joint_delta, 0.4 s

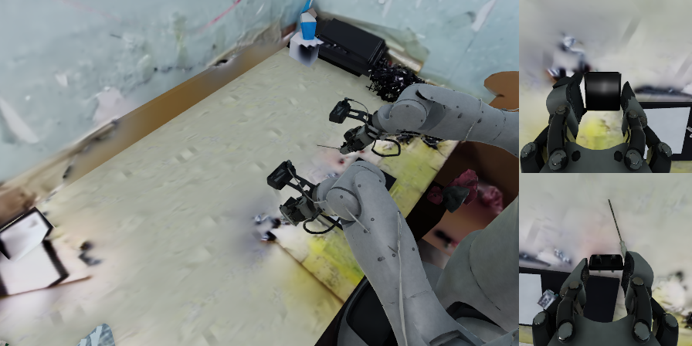R joints -75 -69 61 -105 -74 24 72, 419 -150 58, 47 8 -88, 16 -99 0, 45. L joints 80 -81 -61 -105 86 31 -70, 407 130 61, 50 1 -86, 3 -100 0, 47. Camera 221 476 754, 39 -43 -81, -75 -66 0

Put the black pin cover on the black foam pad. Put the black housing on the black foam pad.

R439529483427484534499455 L543474562466561524489455
